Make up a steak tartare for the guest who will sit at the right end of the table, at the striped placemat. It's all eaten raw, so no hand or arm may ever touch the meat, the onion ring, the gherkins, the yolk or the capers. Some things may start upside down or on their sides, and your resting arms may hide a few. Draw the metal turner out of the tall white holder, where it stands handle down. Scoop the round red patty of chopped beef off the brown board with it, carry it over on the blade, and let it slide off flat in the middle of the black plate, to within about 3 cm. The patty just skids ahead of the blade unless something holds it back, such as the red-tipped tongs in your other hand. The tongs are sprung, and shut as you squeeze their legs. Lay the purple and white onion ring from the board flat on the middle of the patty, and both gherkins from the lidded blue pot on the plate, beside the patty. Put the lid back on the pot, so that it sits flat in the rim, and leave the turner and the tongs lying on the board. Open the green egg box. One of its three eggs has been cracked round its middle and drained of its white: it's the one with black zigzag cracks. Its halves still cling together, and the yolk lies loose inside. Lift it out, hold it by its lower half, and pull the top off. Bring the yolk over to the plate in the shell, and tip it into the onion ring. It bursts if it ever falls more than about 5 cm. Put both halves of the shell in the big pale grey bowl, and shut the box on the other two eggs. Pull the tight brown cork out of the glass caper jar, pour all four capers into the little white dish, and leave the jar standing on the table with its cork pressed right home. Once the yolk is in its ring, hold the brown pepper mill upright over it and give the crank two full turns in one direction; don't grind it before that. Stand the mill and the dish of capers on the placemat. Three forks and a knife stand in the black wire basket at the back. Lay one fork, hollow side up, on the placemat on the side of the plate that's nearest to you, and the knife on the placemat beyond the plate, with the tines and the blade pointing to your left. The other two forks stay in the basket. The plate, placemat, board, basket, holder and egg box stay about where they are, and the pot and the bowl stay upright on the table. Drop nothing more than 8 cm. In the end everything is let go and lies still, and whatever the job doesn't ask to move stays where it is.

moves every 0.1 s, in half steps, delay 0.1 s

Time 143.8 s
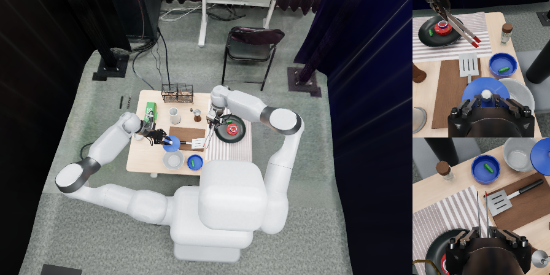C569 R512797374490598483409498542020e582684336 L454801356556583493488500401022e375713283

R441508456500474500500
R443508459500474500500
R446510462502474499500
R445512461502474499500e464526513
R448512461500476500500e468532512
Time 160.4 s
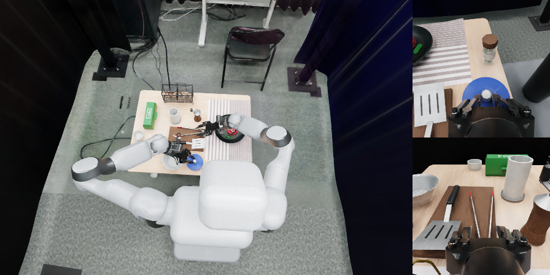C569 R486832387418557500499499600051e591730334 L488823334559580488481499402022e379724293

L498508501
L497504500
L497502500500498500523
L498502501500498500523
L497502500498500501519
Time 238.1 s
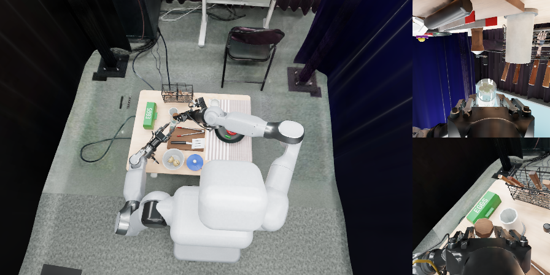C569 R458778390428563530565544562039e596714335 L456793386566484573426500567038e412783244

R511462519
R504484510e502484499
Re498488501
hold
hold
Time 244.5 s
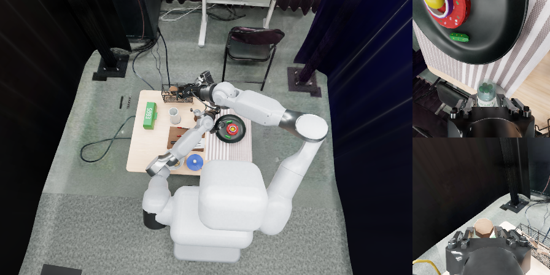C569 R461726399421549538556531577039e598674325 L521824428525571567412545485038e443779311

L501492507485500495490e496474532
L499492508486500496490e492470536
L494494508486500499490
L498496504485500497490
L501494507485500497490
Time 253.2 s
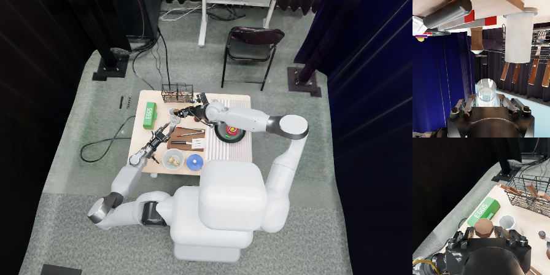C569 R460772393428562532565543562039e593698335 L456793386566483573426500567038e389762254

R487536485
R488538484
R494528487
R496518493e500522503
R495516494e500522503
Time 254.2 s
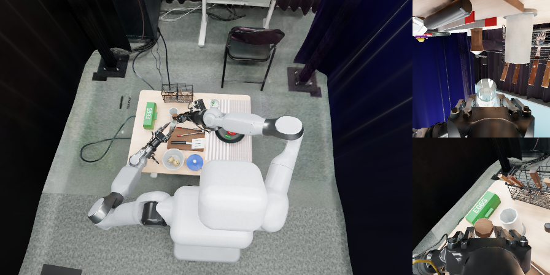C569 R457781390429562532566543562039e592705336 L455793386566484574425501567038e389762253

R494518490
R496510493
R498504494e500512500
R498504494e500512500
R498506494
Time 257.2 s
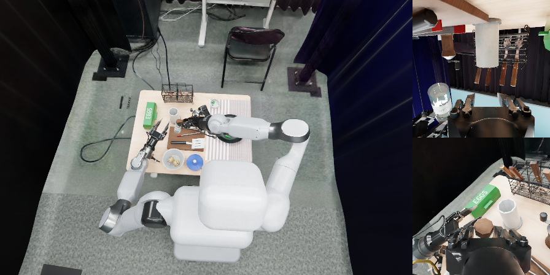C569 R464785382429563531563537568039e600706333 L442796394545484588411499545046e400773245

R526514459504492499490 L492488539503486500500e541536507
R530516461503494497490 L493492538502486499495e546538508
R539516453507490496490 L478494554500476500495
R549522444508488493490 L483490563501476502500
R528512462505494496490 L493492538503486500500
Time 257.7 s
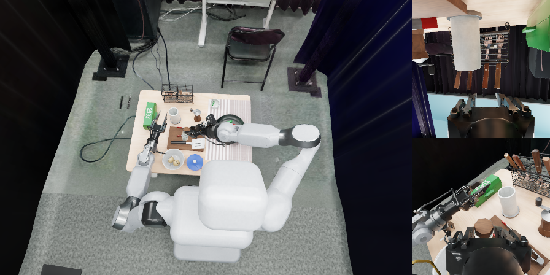C569 R475790371428563529558531576039e610707327 L438794407527484595404498527040e410782249

R528510465506494498490e531510478 L494496539502486499494
R540514455509490495490e542510469 L486502551500478500494
R547522444506488495490 L490494562500476500500
R526514459503492497490 L494496539500486500500
R530514464504494499490 L499496514e486492517
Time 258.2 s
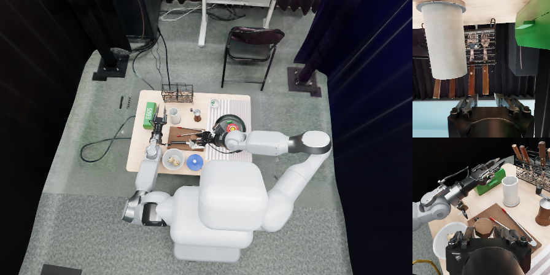C569 R484793360428564527552523582039e619707320 L436793419511483598401498510034e417787257

R540514458509490498490 L496502501e472486508
R551522446508490493490
R527510464505494496490
R527510464504494499490e526510469
R540514458510490496490e539510456
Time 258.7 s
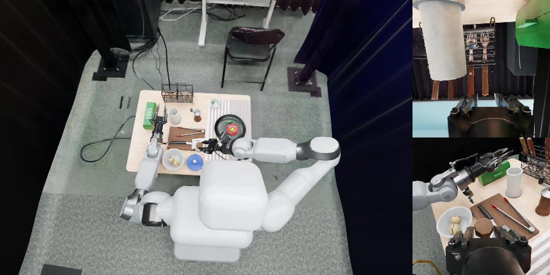C569 R493797351428564527547516587039e626707313 L436793420510483598400498510034e415786259

R548524443506490495490 Le481488506
R526514459503492497490 Le480488507
R530512464505494496490
R541514456507490496490
R547520444506490495490
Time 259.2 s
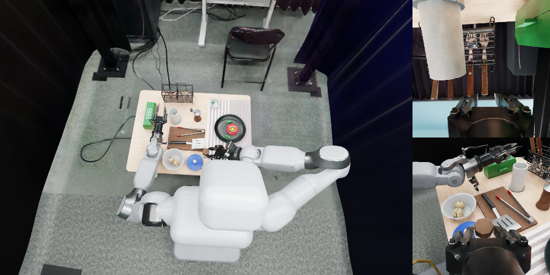C569 R504801339429565525539508592039e635708301 L435793420510483598400498510034e413784260

R528512468505494496490
R525510465504494499490e523510456
R540516458509490498490e533512437 Le488492505
R545522448506492495490 Le487492506
R527514466503496497490
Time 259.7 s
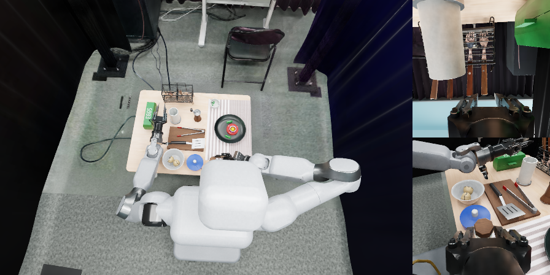C569 R513805331429566524533500595039e641708290 L435793420509483598400498509034e412784260

R510522481
R508532491502498499490
R511538491
R506530495
R506526495
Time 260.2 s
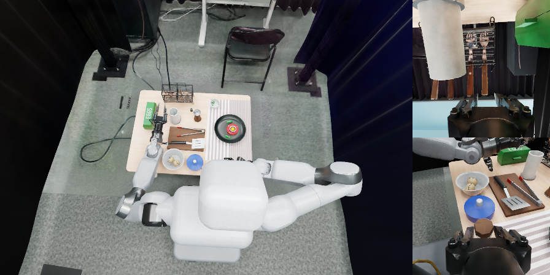C569 R516812326429567523530499595039e642710288 L435793420510483598400498510034e411783260

R506516498
R503512500
R500512500
R502516499
R502516499
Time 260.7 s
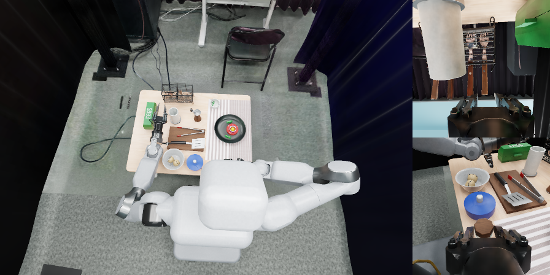C569 R516815326429567523530499595039e642711289 L435793420510483598400498510034e411783261

R503516500 Le490494504
R503514500e500512497 Le490494504
R503508500e502510496
hold
R500500503503500500519
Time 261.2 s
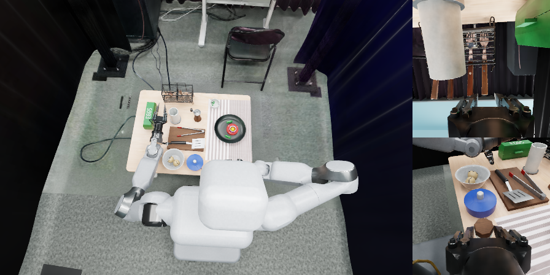C569 R517817325429567523530499595039e641713290 L435793420510483598400498509034e410783261

R501500502503500500519
R501502502500500500516
R502502499499500498505
hold
hold
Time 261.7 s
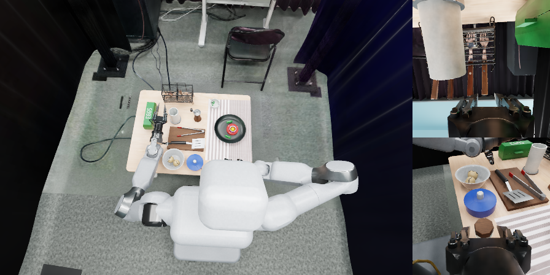C569 R517818326429567523530499595056e641713290 L435793420510483598400498510034e410783262

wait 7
L503496521
L505492543
L506490550
L505494543
L505496536
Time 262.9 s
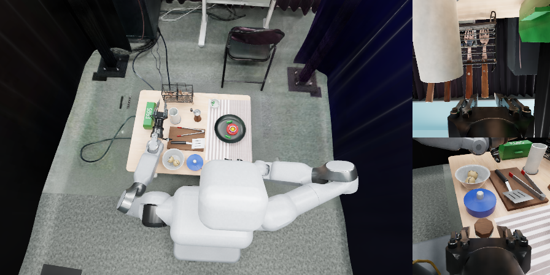C569 R517817326429567523530498595056e641713290 L436791428510483598400497509034e412783267

L504498529500498500500
L504498523
L503502513e493494517
L502500511e489492515
L502500511
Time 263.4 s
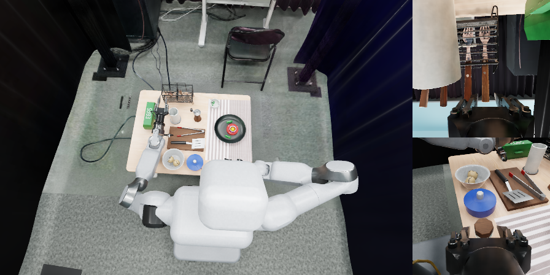C569 R517817326429567523530498595056e641713290 L437791434509483598400498508034e413783273

L502498514
L500500513
L503500513
L505500512
L504500507500500500466
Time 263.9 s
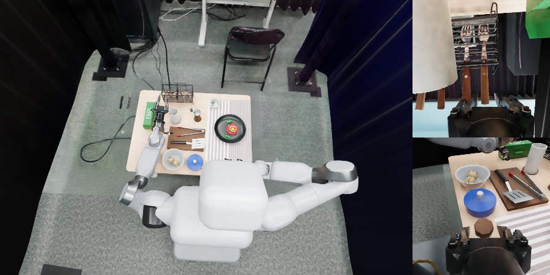C569 R517817326429567523530498595056e641713290 L437790437509483598400497508034e413783276

L503502503500500500466
L503504500498500501479
L502504499498500501485
L502504499500500500485
L502504499500500500485
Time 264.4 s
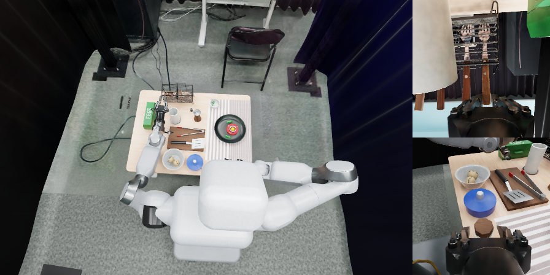C569 R517817326429567523530498595056e641713289 L437790437508482598400497508016e414783277

hold
hold
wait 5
R513482497 L501490510490502501490
R528464492 L501480520482502500490
R525440502504494499500 L499462530474500501490
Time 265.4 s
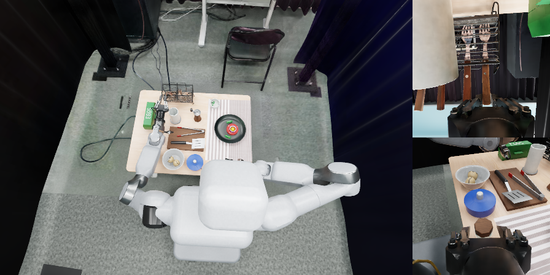C569 R520814325430567523530498595056e642711287 L437789439509490599400498509016e412781278

R518424508506488498500 L500450534472500501490
R482422540510478494500 L500422516482500500490
R449430563513468491500 L497396500494500500490
R438432575515466490494e460476601 L500388487
R443438578516468488494e454476593 L497388481
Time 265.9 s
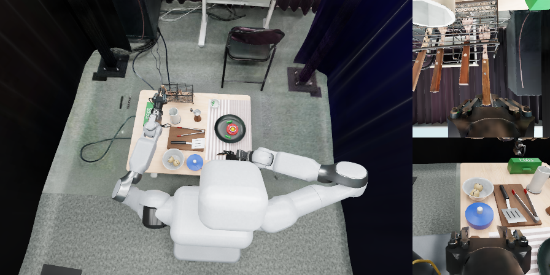C569 R515798332430570513510492599056e641703288 L437776442509507599400499509016e405776280

R439436576515468490493 L500390479e465468499
R442438577515468490500 L499392477e466468500
R452446570513474491494 L500418466505506503490
R460456561512478492500 L498444454507510505490
R462458554510480494500 L494472447504512505490
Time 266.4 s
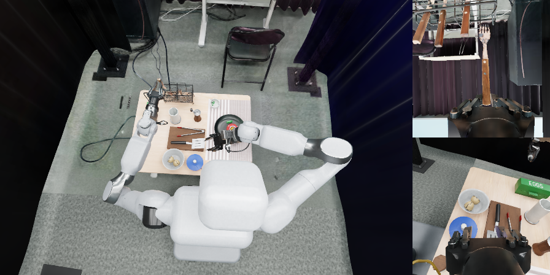C569 R500783348434575502481481596047e627695310 L437754435511505599401498512016e397769277

R477472538507488496500 L497478466503508503490
R479474540507488496500e470492526 L493494458504510505490
R472468540508482493500e455488536 L496506440505518506490
R459456551510480494500 L488518431504520507490
R476472539506488495500 L490510455504512505490
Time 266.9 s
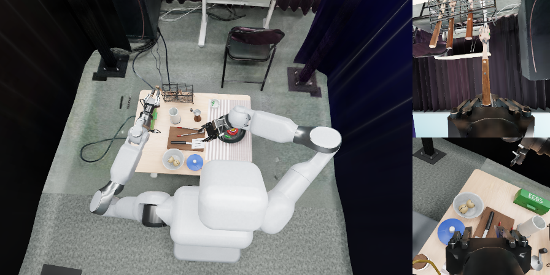C569 R492775357438578496464476590045e616690320 L437753422524503597403493524016e389761264

R476472539506488495494 L490510455504510505490
R470468542508482493494 L496508440505518506490
R461456552510480494500 L489514430505520509490e467436444
R477470541507490496500 L490510455502512506490e477454464
R476470539507490496500e460494518 L496512459502512506490
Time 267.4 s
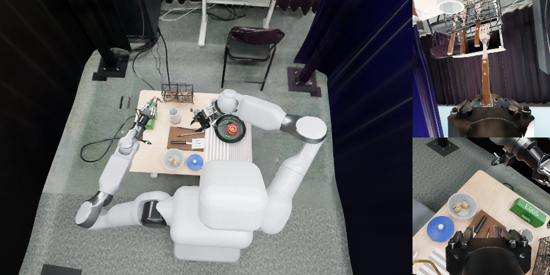C569 R484767365443582491449474582040e602684328 L435757408538500593408487538016e382751251

R470466542508482493500 L503506445508520506490
R457456551509478495500 L497514439508522506490
R477472541507488496500 L493510464504510505490
R477470541507490496493 L499506472505510503490
R471464543508482493493 L515498463510520502490
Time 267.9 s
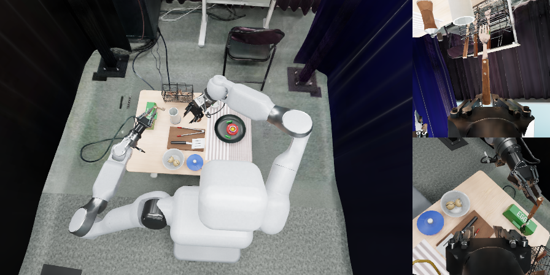C569 R476759374449585487435472571038e587681333 L437759394553497585416481551016e381745244

R458454552510480494500 L513506460510522505490e498494494
R477470541507490496500e452502512 L504502478505512503490
R496488522e488508505 L516502473510516502490
R504500507 L538498452515530503490
L522504470508518501490e518538500
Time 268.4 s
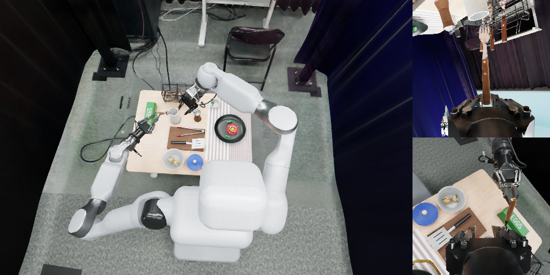C569 R470753381453587487428471563034e577681336 L444761383570492571430473566016e382747242

L528492486507506496490e529554491
L551478482513506494490
L564474476513508494490
L542484485507506496490e528542492
L536484493505502496490e535548488
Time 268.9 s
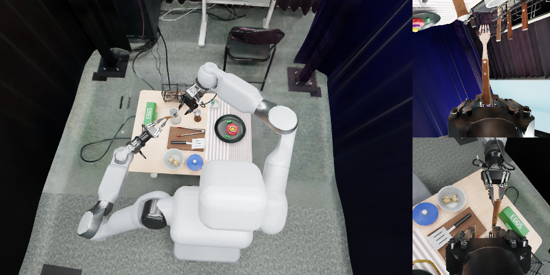C569 R471753381453587487428471563034e577681336 L454760378574486566433471569016e387755241

L531476499505496493490
L534474497506496495490
L530484495
L524488495502500496490e528530492
L519490497e530534492
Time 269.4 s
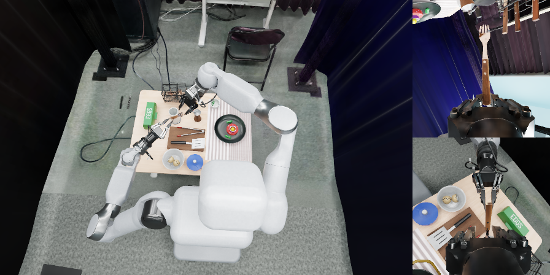C569 R471753381453587487428471563034e577681336 L461758378571482568430472566016e392762239

L513484500505498496490
L511484501
L511488501
L513488500503498497490
L511488498e520520496
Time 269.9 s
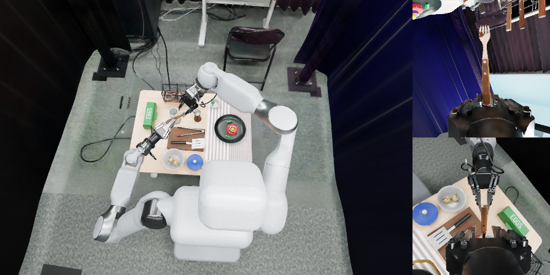C569 R471753381453587487428471563034e577681336 L464756378570479569429473564016e397767237

L509492498e516516497
L501490502
L498492501
L498492501
L498492501
L498492501
L498494501
L498494501
L500494500
L500494500
L498496501
L498496501
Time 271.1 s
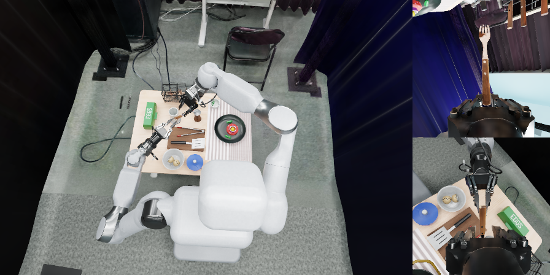C569 R471753381453587487428471563034e576681336 L466756377570478569428473564016e399769237

L498496501
L500496500
L500496500
L498496501
L498496501
L498496501
R490516498502502499500 L500496500
R483532496503502497500 L500496500
R481540487503500497500
R485536489502500496500
R488530492
R488524495e495520507
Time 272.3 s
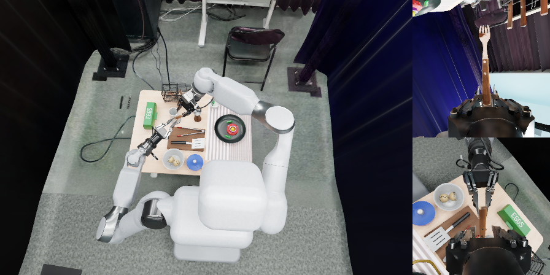C569 R467760380454588490429471564034e575682337 L465756377570478569428473564016e399769237

R493520498502500499500e500520506
R493508495
R493506495
R493512495
R492514497
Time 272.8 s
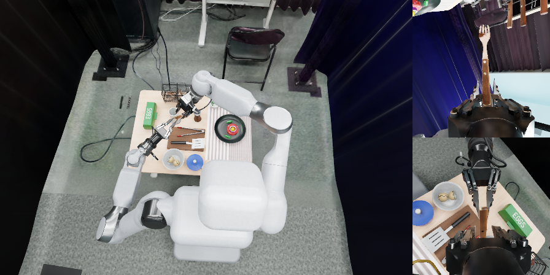C569 R466764380455589490429471564034e574686338 L466755377570478568428473564016e399769237

R492516494
R496512498502500499466e498514504
R500506497502500499466e503512503
R496500493498500501478
R496498495498500501486
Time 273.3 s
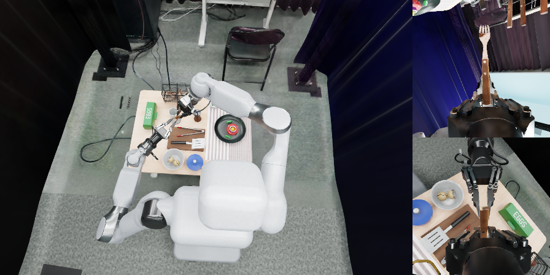C569 R465766380456589491429471564015e573688338 L466755377570478568428473564016e399769237

R496500495500498500486
R496500495500498500486
R496500495
R496500495
R496500495
R496500495
R497500497
R497500497
R499500496
R499500496
R499500496
R499500496
R499500496
R499500496
hold
L500500500500500500518
L500500500500500500518
L500500500500500500514
R504498510
R504498510
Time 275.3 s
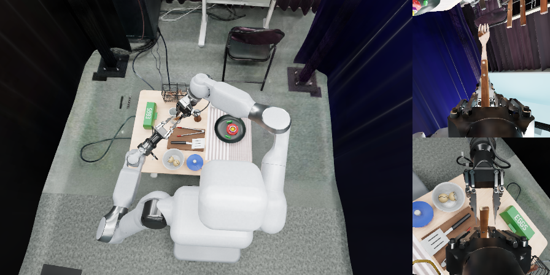C569 R464766378455589490428471563015e573688338 L465755377570478568428473564032e399769236

R504498507
R502498506
R502498506
R502500506
R502500506 L485504486
R502498506 L471510472
R502498506 L453512461
R502500506 L444512456
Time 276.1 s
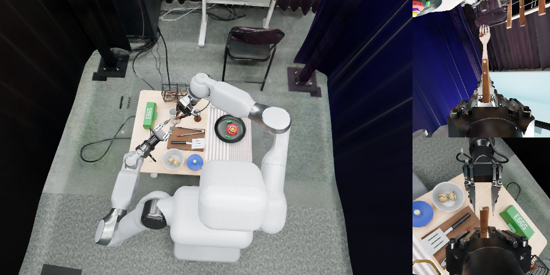C569 R464766379455589490428471563015e574688338 L461756372570478568429473565032e399767232

R502500506 L455510470e520500462
R514506504504496502490 L452496481494498500500e518502469
R525514502508488501490 L440476483493496498500
R526516499508488501490e528520499 L444474485494496500500
R530524495510484502490e536524498 L446476483494496500500
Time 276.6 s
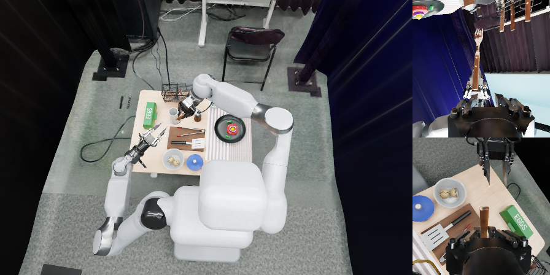C569 R467767379455589492425468558015e577688338 L449755367569480570428476565032e399764224

R537526491513478502490 L440472483494496500500e497480476
R536524493511482501490 L444474485494496500500e497482481
R543530489514478501490 L468484493
R552538490518472503490 L490498498
R559542486518470503490e561530485
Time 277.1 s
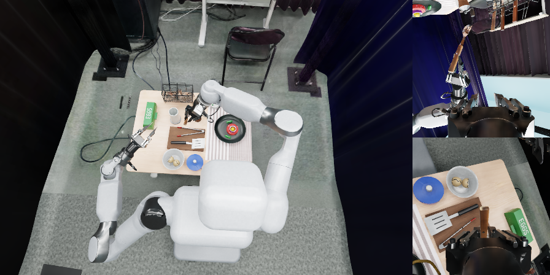C569 R477773378455589494416460536015e587692336 L438749364567482572426479564032e398759220

R557542483518470503490e559534483
R552538484517470504490
R552536484518470503490
R555540487518470503490
R555540484518470503490
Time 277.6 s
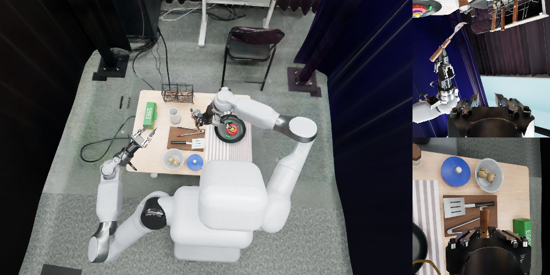C569 R492783375453588498412453498015e603698330 L438749363567482572426479564032e398759220

R556540486518470503490
R555540484518470503490
R555540484518470503490
R552536484517470504490
R551536485517472504490
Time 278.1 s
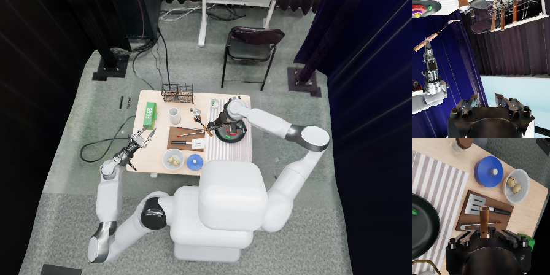C569 R505792372452588500417454467015e615704323 L438749363567482572426479564032e398759220

R552536487518472503490
R559538486518470500490e526466472
R559538489518470503490 Le505508503
R558538487518470503490 Le505510503
R556540486518472503490e526492472
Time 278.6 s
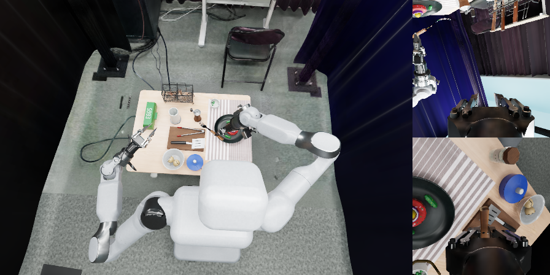C569 R519801369449586502433461437015e624703315 L438750363567482572426479564032e399760220

R555538484518472503490e517478477
R560538487517470501490
R559538489518470503490
R560538493518472503490
R562540489518472503490e516498478
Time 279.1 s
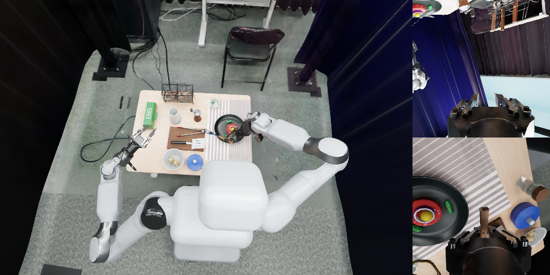C569 R534811365445584501459474413015e630702308 L438749363567482572426479564032e399760220

R560540490518472503490e514500480
R563540490518472500490
R562538492520472501490
R560546487518472503490
R557548490515474503490
